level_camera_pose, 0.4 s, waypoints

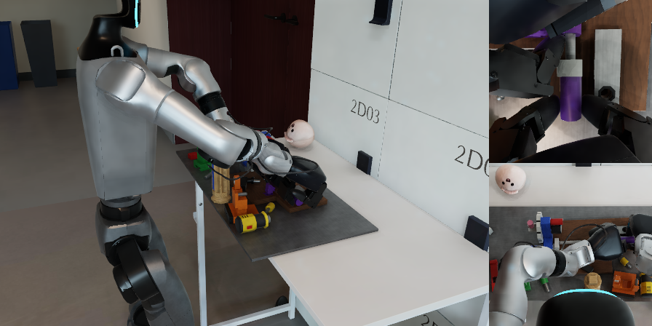R 123 489 898, -13 97 23, 91 2 41, 17, tips -14 73 126, -15 99 123, -50 44 59. L 82 486 961, 40 89 21, 45 1 -89, 12, tips 7 73 121, 9 92 126, 46 41 54. Camera 514, 0 40 92, 100 -1 0
R531622475487597523591502541017t500500500i500500500m500500500 L521621490540589521545501411012t500500500i500500500m500500500

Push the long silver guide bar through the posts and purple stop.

R531622474488597522591502541032 L521621490541589521545501411000i500501500
